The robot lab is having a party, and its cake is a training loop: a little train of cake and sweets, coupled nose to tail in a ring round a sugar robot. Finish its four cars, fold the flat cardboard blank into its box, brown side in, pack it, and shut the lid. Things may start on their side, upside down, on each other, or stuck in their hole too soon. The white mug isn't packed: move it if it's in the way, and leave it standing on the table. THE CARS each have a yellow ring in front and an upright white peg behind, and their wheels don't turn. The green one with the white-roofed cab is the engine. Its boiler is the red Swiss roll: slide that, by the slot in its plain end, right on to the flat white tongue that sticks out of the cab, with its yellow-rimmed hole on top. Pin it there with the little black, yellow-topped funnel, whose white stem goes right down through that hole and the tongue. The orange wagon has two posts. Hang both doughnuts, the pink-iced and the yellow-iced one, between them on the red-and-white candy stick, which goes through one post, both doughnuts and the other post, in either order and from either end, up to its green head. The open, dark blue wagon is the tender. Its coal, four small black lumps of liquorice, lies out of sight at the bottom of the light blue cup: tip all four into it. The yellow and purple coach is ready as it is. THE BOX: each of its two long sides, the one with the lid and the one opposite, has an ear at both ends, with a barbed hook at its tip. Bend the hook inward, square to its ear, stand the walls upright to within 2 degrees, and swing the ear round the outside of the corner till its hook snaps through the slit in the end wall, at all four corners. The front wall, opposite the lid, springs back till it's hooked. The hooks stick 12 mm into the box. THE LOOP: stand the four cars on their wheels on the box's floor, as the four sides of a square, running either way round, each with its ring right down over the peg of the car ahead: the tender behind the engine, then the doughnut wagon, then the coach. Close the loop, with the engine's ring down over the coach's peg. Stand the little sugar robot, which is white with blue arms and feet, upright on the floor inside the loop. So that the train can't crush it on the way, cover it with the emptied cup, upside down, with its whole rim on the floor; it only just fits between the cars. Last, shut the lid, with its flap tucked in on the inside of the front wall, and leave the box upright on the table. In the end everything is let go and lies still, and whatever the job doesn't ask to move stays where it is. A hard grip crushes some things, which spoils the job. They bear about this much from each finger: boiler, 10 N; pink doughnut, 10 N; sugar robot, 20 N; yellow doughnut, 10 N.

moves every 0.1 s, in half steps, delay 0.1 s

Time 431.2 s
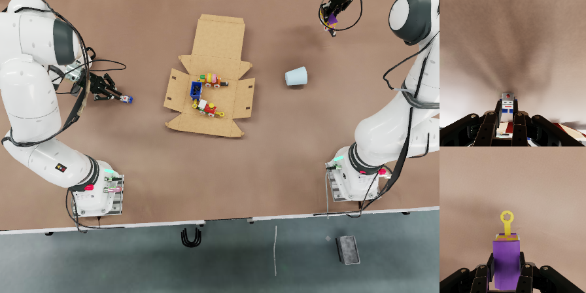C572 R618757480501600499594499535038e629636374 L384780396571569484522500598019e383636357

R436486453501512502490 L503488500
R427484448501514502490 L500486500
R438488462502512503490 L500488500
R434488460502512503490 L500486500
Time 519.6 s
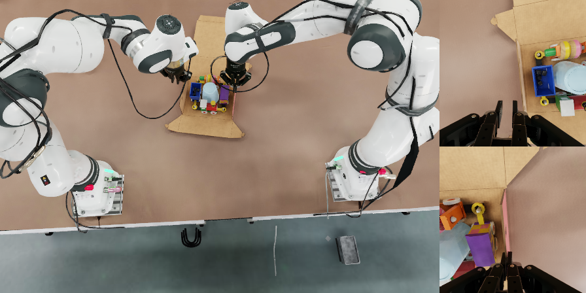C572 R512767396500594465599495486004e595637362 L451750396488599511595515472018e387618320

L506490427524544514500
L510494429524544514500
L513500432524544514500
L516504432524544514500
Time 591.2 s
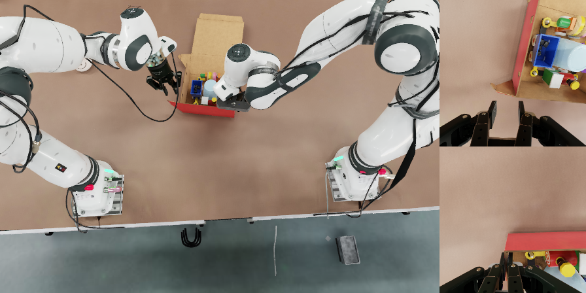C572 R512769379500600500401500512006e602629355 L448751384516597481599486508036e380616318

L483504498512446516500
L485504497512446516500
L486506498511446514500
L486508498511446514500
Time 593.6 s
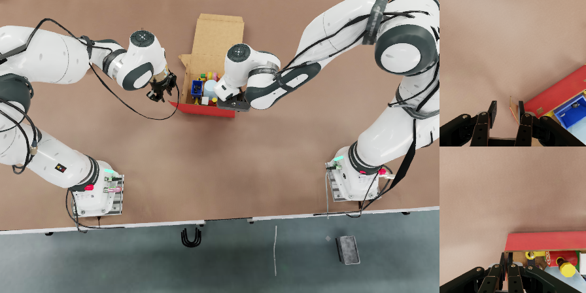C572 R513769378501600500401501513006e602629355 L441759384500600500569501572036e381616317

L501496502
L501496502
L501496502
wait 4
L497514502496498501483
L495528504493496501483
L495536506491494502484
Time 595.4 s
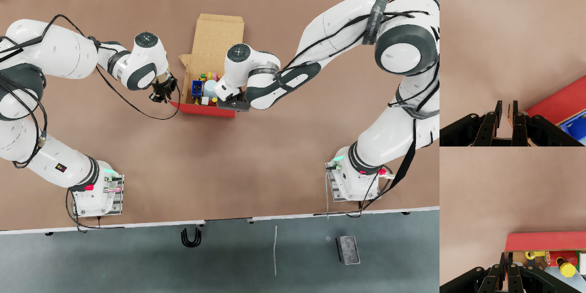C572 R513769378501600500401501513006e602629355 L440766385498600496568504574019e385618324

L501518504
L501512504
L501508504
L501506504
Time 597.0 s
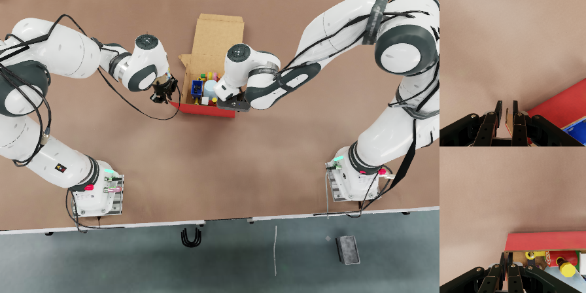C572 R513769378501600500401501513006e602629355 L440769385499600496567504574019e386619326

L500500500500500500482
hold
L501500502499508498500
L502500503500518497500
L504500505500526497498
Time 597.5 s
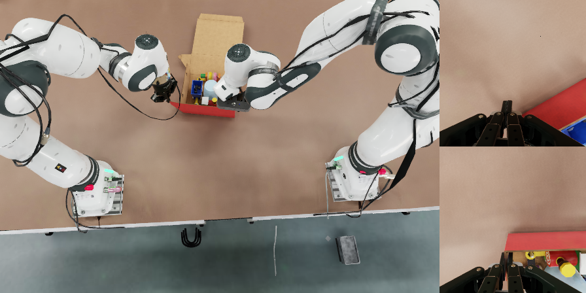C572 R513769378501600500401501513006e602629355 L440769385499600496567504574003e386619326

L505500506500530497498
L506500508499532498498
L507500509499532498498
L507500512499536498498
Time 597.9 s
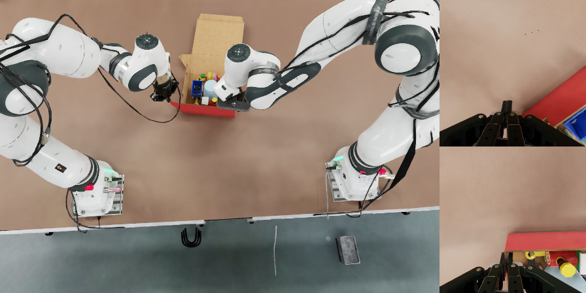C572 R513769378501600500401501513006e602629355 L441769386499600496578503563003e386619326

L508500514499540498498
L508500514499544498498
L510500513499546498498
L511500514499548498498
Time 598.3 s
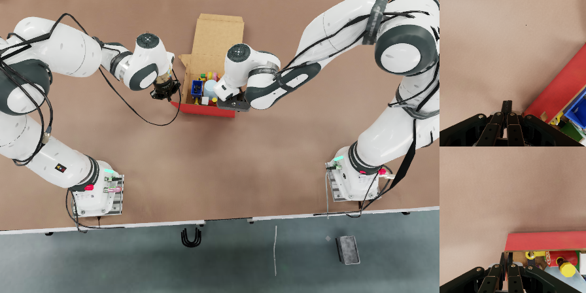C572 R513769378501600500401501513006e602629355 L442769387500600496588502547003e386620327

L511502514499548498498
L511502514499548498498
L510502513499548498498
L511502511497550500498
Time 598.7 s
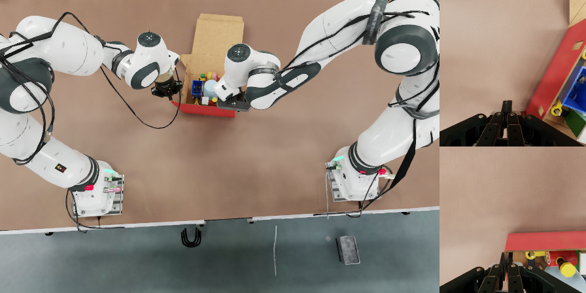C572 R513769378501600500401501513006e602629355 L443769388500600496597501525003e387620328

L510502510497550500498
L511502511497550500498
L511502511499548498498
L511502511499548498498
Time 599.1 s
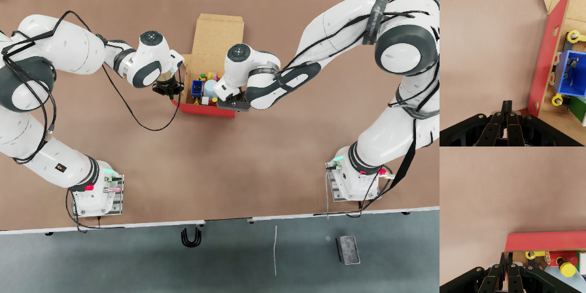C572 R513769379501600500401501513006e602629355 L445769389500600496600500500003e388621329

L511502511499548498498
L511502511499548498498
L513502513499548498498
L514502512499548498498
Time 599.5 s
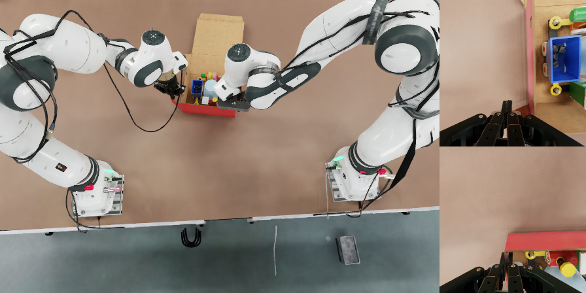C572 R513769379501600500401501513006e602629355 L446769389500600496597499477003e388621329

L515502513499548498498
L515502513499548498498
L515502513499548498498
L515502513499548498498
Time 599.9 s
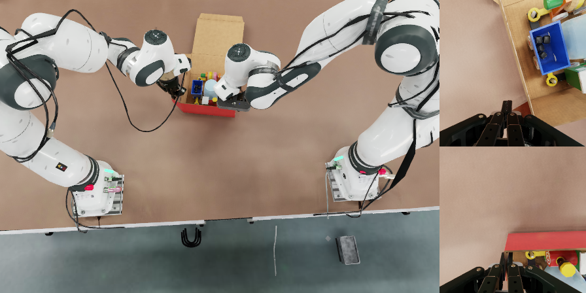C572 R513769379501600500401501513006e602629355 L447769389500600496590499457003e388621330

L514502512499550498498
L514502512500546497498
L513502510500544497498
L512502509499538498498
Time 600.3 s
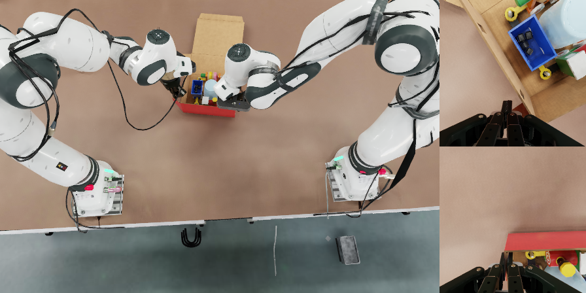C572 R513769379501600500401501513006e602629355 L449769390499600496576498435003e389622331

L512502509499536498498
L511502507499534498498
L511502507499532498498
L509502505499532498498
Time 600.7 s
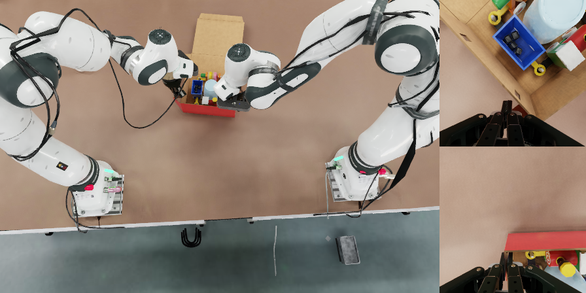C572 R513769379501600500401501513006e602629355 L450769390499600496566498425003e389622332

L509502505499532498498
L506502505499524498498
L505502506499514498498
L504502505497508500498
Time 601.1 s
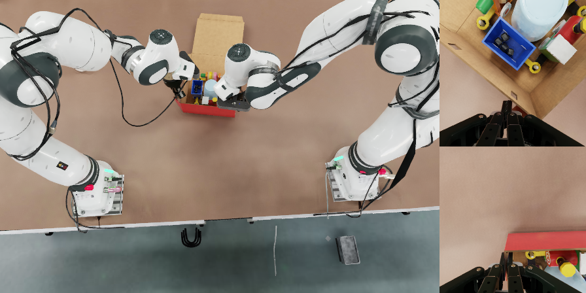C572 R513769379501600500401501513006e602629355 L451769390500600496554497416003e389622332

L502502506497506500498
L502502506
L501502504
L501502504
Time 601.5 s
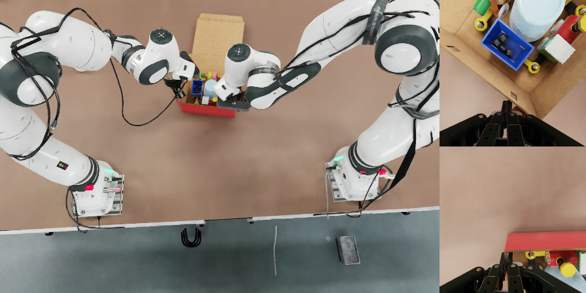C572 R513769379501600500401501513006e602629355 L451769390500600496552497415003e389622333

L500502503
L497502502
L496502501
L496502501
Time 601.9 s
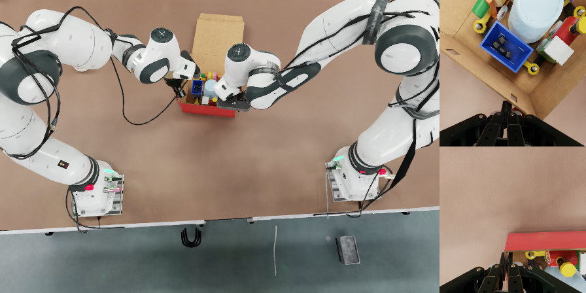C572 R513769379501600500401501513006e602629355 L452769391500600495551496414003e389623334

L496502501
L496502501
L496502501500500500514
L496502501500500500509
L496502501500500500509
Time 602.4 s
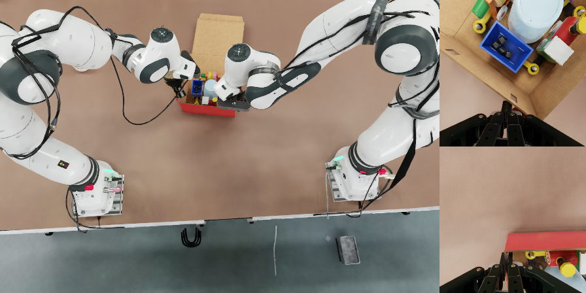C572 R513769379501600500401501513006e602629355 L452769391500600495551496414009e389623334

hold
L505498496
L506494498
L506494498
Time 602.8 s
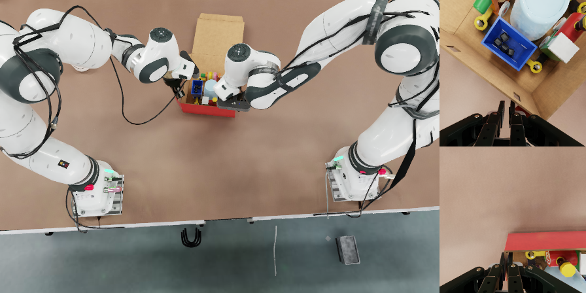C572 R513769379501600500401501513006e602629355 L451770391500600494551495414012e389623334

L506494498
L505496496
L505496496
L502496496
L500496497
L497496500
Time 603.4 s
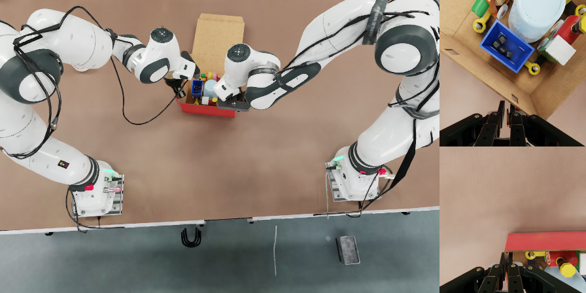C572 R513769378501600500401501513006e602629355 L452770391500600495551496414012e389623334

L497486500
L497478500
L497468500
L496460498
L496446495
